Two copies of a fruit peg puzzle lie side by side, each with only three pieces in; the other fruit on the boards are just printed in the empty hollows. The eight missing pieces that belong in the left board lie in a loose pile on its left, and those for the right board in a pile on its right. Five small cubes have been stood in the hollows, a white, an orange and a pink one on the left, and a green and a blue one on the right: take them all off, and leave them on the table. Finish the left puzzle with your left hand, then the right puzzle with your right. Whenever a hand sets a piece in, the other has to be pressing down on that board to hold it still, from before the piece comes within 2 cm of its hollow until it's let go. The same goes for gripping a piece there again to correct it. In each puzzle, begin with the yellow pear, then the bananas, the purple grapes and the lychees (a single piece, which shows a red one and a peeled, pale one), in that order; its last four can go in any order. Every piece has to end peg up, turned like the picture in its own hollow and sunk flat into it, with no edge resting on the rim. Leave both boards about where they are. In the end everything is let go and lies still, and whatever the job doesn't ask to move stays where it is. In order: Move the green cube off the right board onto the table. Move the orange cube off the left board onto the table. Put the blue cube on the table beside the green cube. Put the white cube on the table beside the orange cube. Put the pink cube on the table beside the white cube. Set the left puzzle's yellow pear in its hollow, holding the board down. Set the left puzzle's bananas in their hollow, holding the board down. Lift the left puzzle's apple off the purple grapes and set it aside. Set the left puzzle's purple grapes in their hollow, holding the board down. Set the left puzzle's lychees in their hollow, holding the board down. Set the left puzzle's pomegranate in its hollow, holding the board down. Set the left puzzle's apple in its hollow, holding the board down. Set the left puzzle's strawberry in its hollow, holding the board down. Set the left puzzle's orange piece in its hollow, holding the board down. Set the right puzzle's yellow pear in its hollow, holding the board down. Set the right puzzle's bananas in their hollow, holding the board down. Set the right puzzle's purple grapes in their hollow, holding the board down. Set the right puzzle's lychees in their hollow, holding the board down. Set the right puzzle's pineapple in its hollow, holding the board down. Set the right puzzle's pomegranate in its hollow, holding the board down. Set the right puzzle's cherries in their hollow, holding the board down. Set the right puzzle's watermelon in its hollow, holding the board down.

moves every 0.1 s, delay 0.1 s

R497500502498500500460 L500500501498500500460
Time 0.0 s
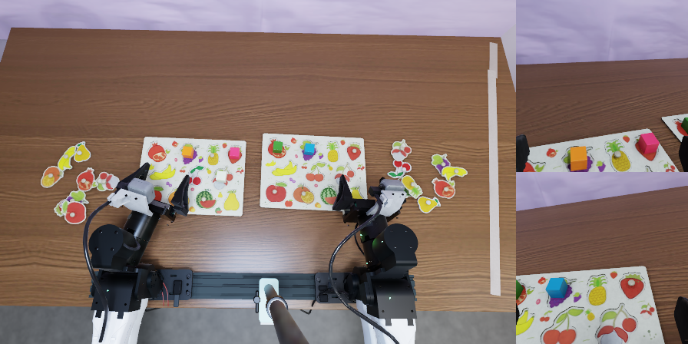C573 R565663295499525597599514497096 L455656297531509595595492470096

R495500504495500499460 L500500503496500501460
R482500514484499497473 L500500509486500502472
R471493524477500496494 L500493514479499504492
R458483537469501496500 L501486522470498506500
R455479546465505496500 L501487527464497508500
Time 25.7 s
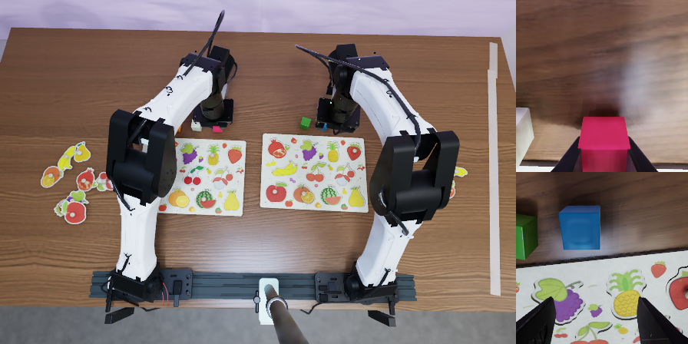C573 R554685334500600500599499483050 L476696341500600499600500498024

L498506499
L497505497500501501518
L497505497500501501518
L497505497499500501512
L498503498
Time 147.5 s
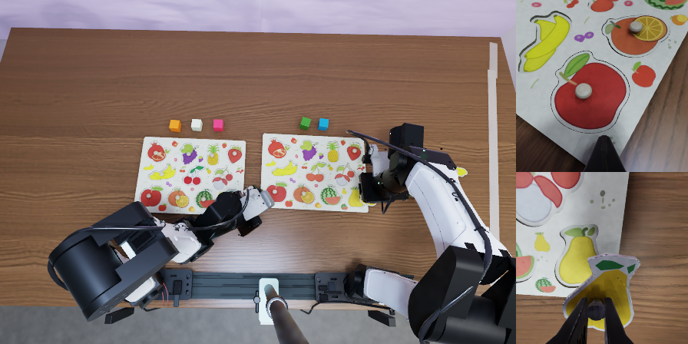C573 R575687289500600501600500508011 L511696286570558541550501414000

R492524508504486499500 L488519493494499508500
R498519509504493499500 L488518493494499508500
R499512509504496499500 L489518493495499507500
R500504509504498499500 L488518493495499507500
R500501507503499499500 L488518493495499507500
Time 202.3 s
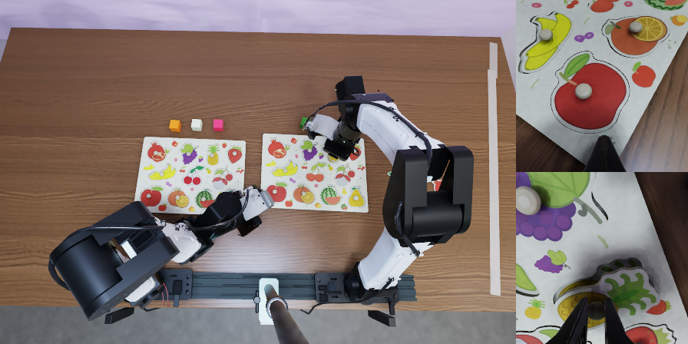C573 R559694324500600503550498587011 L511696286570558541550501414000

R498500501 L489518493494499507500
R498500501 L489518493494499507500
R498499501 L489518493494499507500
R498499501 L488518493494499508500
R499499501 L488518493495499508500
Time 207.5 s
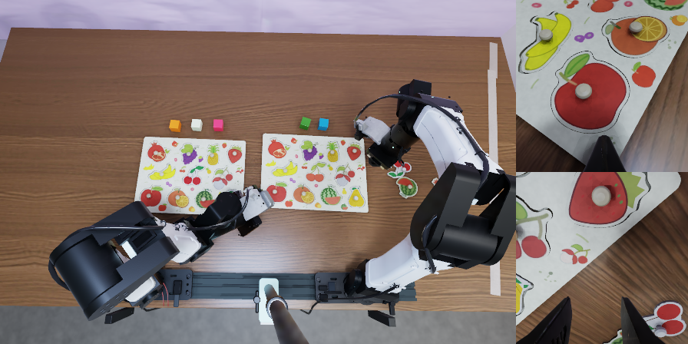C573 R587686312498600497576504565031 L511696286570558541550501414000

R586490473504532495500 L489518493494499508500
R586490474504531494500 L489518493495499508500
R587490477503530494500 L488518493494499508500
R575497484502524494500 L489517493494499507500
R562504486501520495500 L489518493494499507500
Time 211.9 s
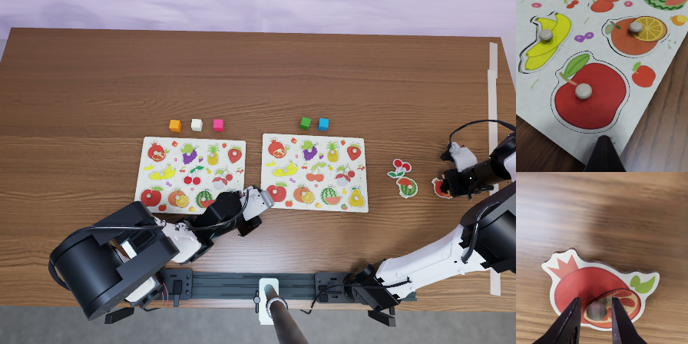C573 R635697296500600500599500513015 L511696286570558541550501414000

L488518493495499508500
L488518493495499508500
L488518493495499508500
R501494500500501500504 L489517493494499507500
R501488500 L489518493494499507500
R500472500 L489518493494499507500
R500457501 L489518493494499508500
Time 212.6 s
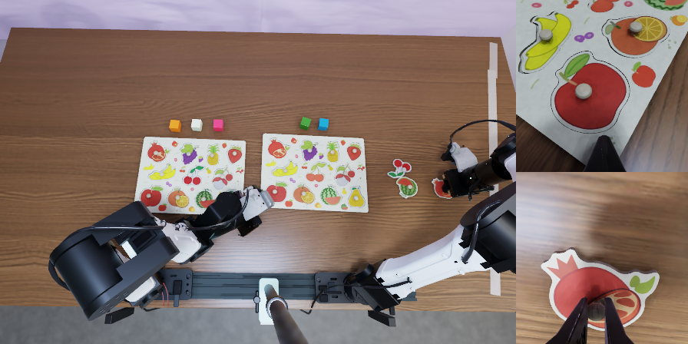C573 R635697296500600500599500513011 L511696286570558541550501414000

R491456503500501499500 L488518493495499508500
R481460504501503499500 L488518493495499508500
R457470507500506499500 L488518493494499508500
R438479513500508499500 L489518493494499507500
R420487516500509500500 L489518493494499507500
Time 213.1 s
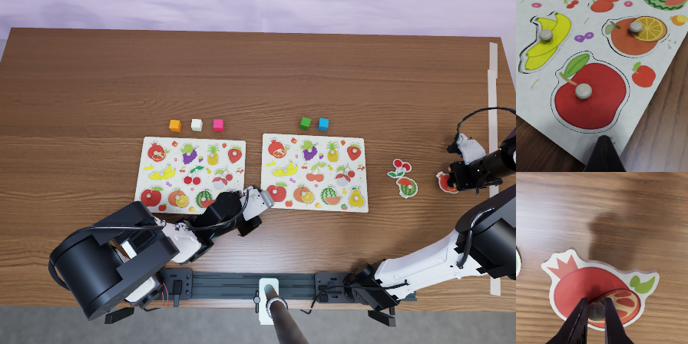C573 R630687298500600500599500511011 L511696286570558541550501414000

R416490518501511499500 L489518493494499507500
R418490519502513498500 L488518493495499508500
R419490522503514498500 L488517493495499508500
R420490523504514498500 L488518493494499508500
R419491522504514498500 L489518493494499507500
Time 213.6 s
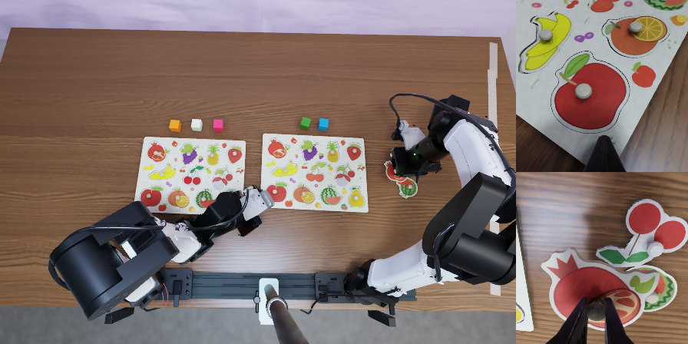C573 R594686306499600497600501507011 L511696286570558541550501414000

R419492521504514498500 L489518493494499507500
R418491521504514499500 L489518493494499508500
R419492522504515499500 L488518493495499508500
R419492526504517500500 L488518493495499508500
R419494526503519500500 L489518493494499507500
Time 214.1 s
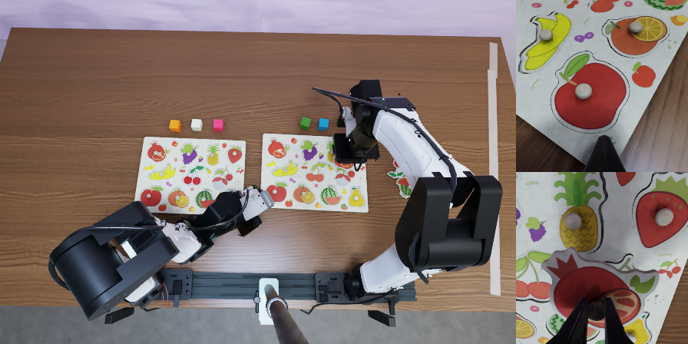C573 R559685314500600499600500501011 L511696286570558541550501414000

R419495523502520500500 L489518493494499507500
R423497519501521500500 L489518493494499507500
R428499517501521500500 L489517493495499508500
R447508512500519499500 L488518493495499508500
R464516508500517499500 L488518493494499508500
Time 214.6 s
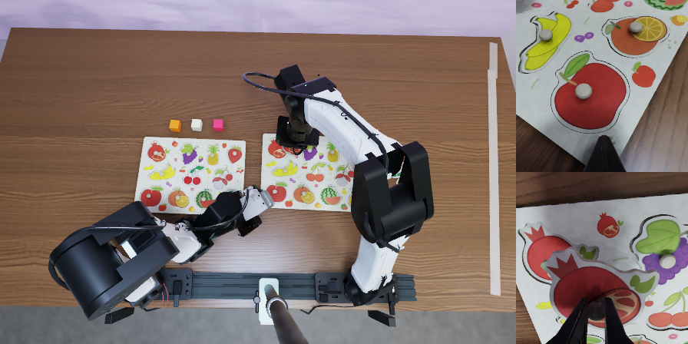C573 R526686324499600502599502485011 L511696286570558541550501414000

R483520503500512498500 L489518493494499507500
R493521503501509499500 L489518493494499507500
R496513506503505499500 L489518493494499508500
R498509505504503499500 L488518493494499508500
R499505503503502499500 L488518493494499508500
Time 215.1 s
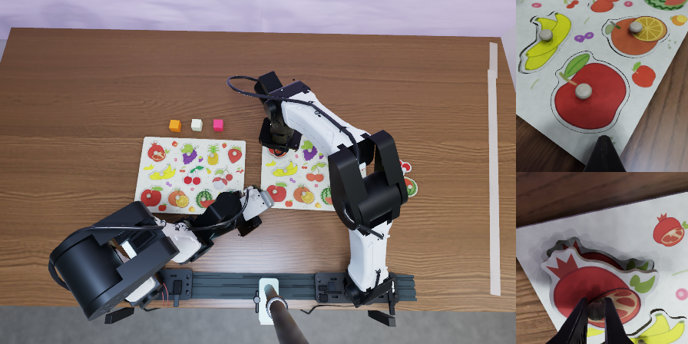C573 R519694324499600500597501474011 L511696286570558541550501414000

R500503501 L489518493494499508500
L489518493494499508500
L488518493494499508500
L489518493494499507500
L489518493494499507500
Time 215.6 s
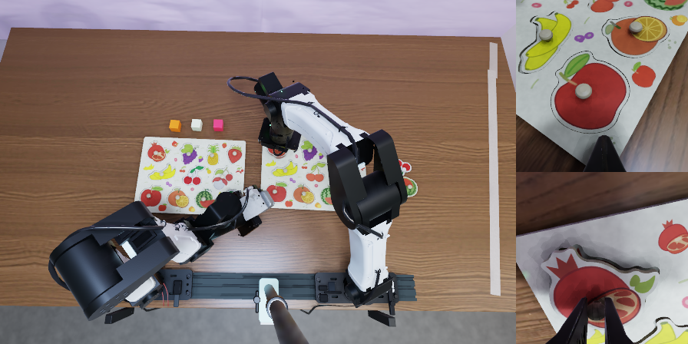C573 R519695325499600501596502473011 L511696286570558541550501414000

L489518493494499508500
L488518493495499508500
R500498501 L488518493495499508500
R501498501 L489518493494499507500
R501498501 L489518493494499507500
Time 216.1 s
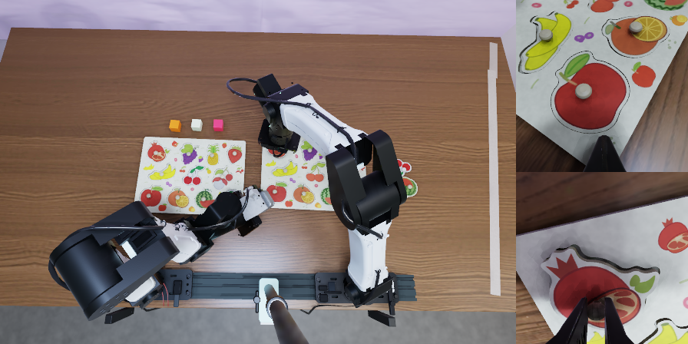C573 R519696324500600501596500473011 L511696286570558541550501414000

R501498501 L489518493494499507500
R500498501 L488518493495499508500
R500498501 L488518493495499508500
R500498500 L488518493494499508500
R500498500 L489518493494499507500
R500498500 L489518493494499507500
R500498500 L489518493494499507500
R500498501 L488518493495499508500
R500498500 L488518493495499508500
R500498500 L488518493495499508500
R500498500 L489518493494499507500
R500498500 L489518493494499507500
R500498500 L489517493494499507500
L489518493494499508500
R500501500 L488518493495499508500
R501503499499500500500 L488518493495499508500
R501504499 L489518493494499508500
R500504500 L489518493494499507500
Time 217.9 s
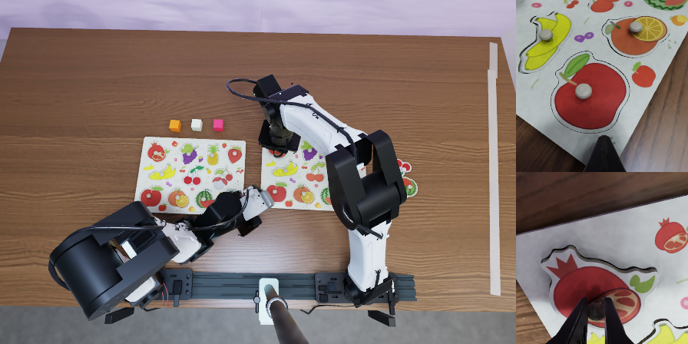C573 R519696324501600501596500473011 L511696286570558541550501414000

R500504499 L489518493494499507500
R500504500 L489517493494499507500
R500504500 L488518493494499508500
R499503501 L488518493495499508500
R499503501 L488518493495499508500
R499503500 L488518493494499508500
R500503500 L489518493494499508500
R500503500 L489518493494499507500
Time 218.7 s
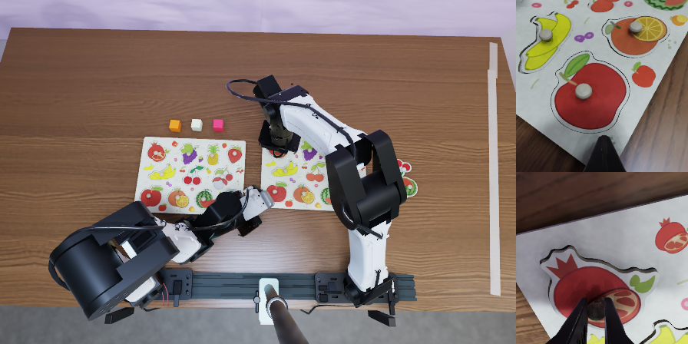C573 R519696324500600501596500473011 L511696286570558541550501414000

R500503499 L489518493494499507500
R500503499 L489518493494499507500
R500502499 L488518493494499508500
R500502499 L488518493495499508500
R500502499 L488518493495499508500
R500502499 L488518493494499508500
R500502499 L489517493494499507500
R500502499 L489518493494499507500
R500502499 L489518493494499507500
R500502499 L488518493495499508500
L488518493495499508500
L488518493494499508500
L489518493494499507500
